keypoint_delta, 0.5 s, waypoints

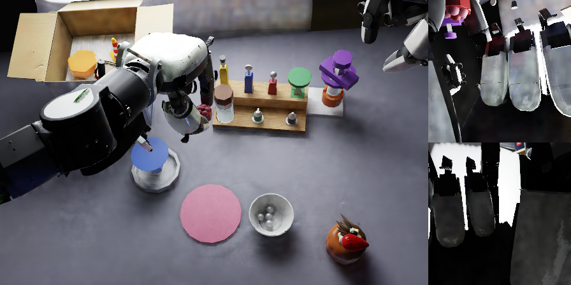R 192 506 408, -72 63 -29, 38 0 -93, 37, tips 40 103 69, 43 40 74, 22 73 5, 37 71 -9, 48 71 -25. L -55 553 346, 78 61 -15, 19 0 98, 20, tips 45 -93 69, 44 -47 72, 22 -72 11, 34 -72 -3, 47 -70 -18. Camera 712, -7 88 47, 100 8 0

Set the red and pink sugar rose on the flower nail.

R500500500498500506503500494t500500500i500500500l500500500 L639524598494500446479499462t500499500i500501500r500500500
